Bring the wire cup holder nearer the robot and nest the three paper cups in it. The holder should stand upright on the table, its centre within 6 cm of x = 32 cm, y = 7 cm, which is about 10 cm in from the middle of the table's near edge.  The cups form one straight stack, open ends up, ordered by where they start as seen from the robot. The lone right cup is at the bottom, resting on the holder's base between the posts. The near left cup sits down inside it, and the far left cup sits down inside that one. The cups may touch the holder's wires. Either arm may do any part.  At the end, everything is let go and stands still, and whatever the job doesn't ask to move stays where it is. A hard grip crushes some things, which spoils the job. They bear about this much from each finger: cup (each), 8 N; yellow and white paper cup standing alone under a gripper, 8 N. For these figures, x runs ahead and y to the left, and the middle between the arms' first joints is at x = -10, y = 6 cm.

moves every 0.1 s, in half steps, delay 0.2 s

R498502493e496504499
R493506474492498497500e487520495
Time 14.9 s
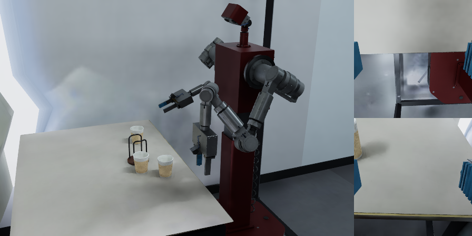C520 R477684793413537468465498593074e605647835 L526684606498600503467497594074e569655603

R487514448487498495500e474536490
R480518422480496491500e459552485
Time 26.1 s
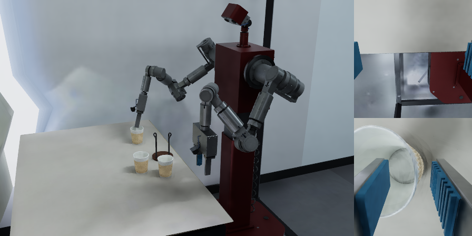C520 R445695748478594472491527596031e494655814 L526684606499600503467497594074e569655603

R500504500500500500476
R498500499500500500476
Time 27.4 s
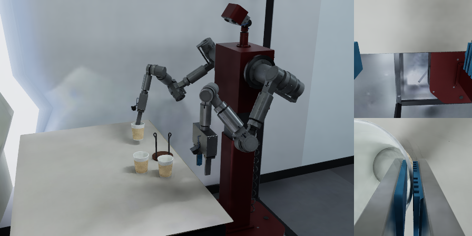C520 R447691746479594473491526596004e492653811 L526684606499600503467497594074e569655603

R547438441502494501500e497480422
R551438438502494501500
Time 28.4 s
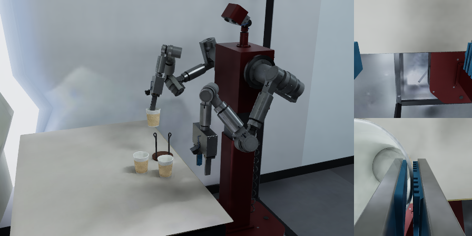C520 R468662720480595475482521596004e490637780 L526684606499600503467497594074e569655603

hold
hold
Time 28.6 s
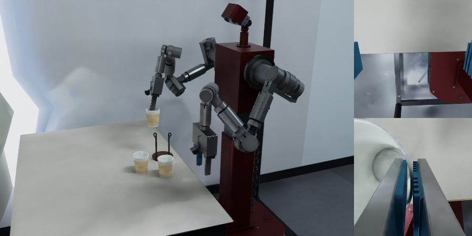C520 R468662720480595475482521596004e490638779 L526684606499600503467497594074e569655603

R522502468499498504500e508498484
R572508409495494509500e522492457
R585508401493492508500e526490452
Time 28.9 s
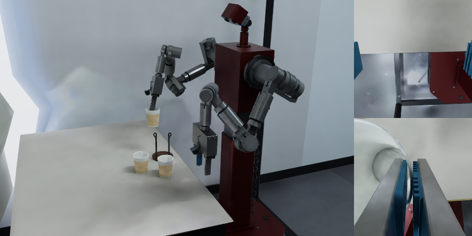C520 R469663719480595475482521596004e491638778 L526684606499600503467497594074e569655603

R544504454499494504500e513494475
R510500491
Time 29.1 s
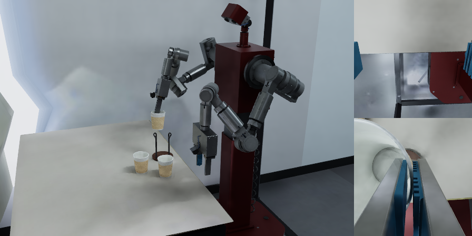C520 R477663709478594473480523595004e493637774 L526684606499600503467497594074e569655603

hold
hold
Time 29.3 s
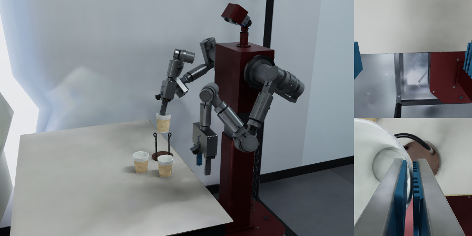C520 R481664705478593472478523595004e494636772 L526684606499600503467497594074e569655603

hold
R498512499
R497524501504500499500
R497530501507502498500
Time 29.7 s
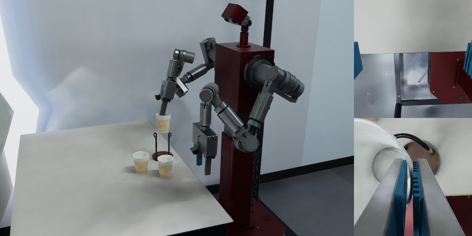C520 R481664705477593472478523595004e494637772 L526684606499600503467497594074e569655603

R498528499
R498528499504500499500
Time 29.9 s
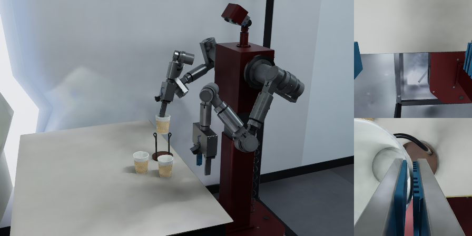C520 R480667705478594474478521595004e495637772 L526684606499600503467497594074e569655603

R498528499
R497522501503500499500
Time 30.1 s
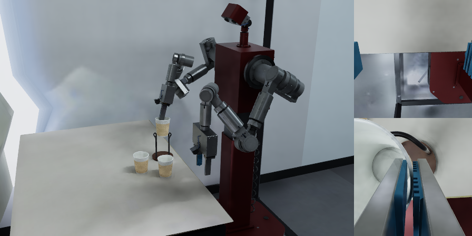C520 R480670705478594475479520596004e495638772 L526684606499600503467497594074e569655603

R500520500504500499500
R501524498504500499500
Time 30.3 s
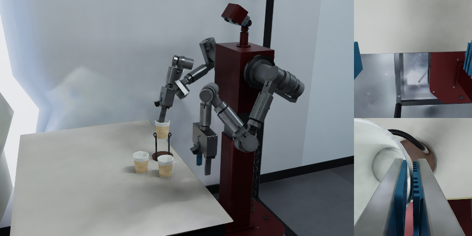C520 R480673705478595477479519596004e496639773 L526684606499600503467497594074e569655603

R501528498505500498500
R499528497505500498500
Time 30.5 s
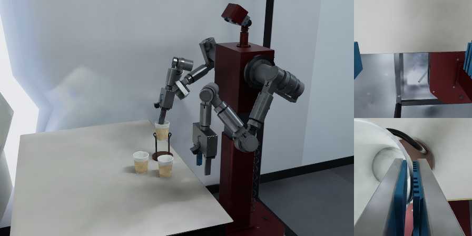C520 R480675705478595478479517596004e496640773 L526684606499600503467497594074e569655603

R499526497504500499500
R501528498504502499500
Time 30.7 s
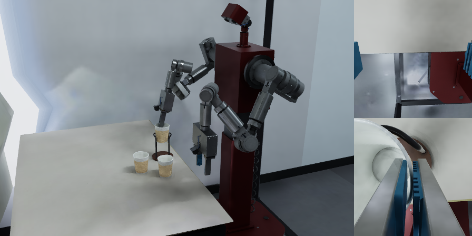C520 R479678705479596480479515597004e496641773 L526684606499600503467497594074e569655603

R501522498
R501520498502500501500
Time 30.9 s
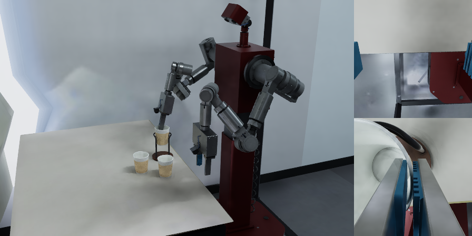C520 R479681705479596482479514597004e497641772 L526684606499600503467497594074e569655603

R500526500
R500530500503500499500
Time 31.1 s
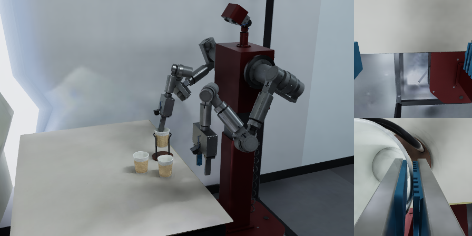C520 R479683705479596483480513597004e498642772 L526684606499600503467497594074e569655603

R500528500
R500526500
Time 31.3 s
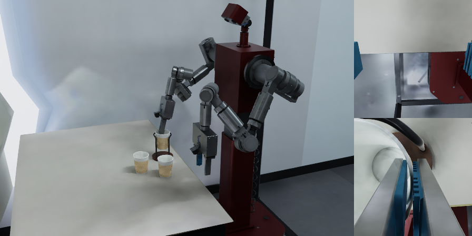C520 R480686704479596483479512597004e498643773 L526684606499600503467497594074e569655603

R500528500
R500524500502500501500
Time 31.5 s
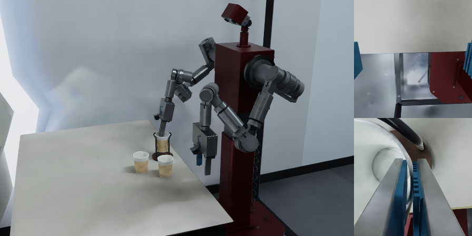C520 R480689704480597484480512597004e499644773 L526684606499600503467497594074e569655603

R500512500502500501524
R500502500500500500524
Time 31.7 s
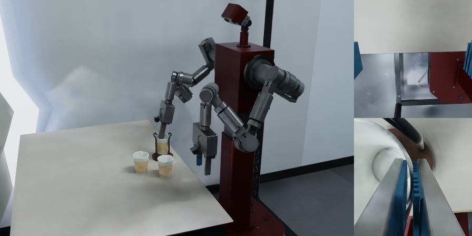C520 R480692704479597484480512597004e500645774 L526684606499600503467497594074e569655603

R500500500500500500507
hold
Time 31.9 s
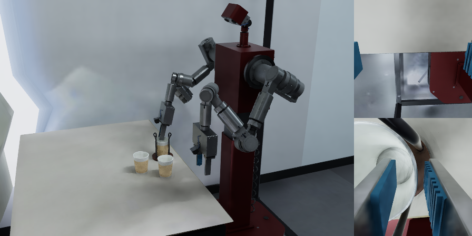C520 R480693704479597485480511597024e500646774 L526684606499600503467497594074e569655603

hold
hold
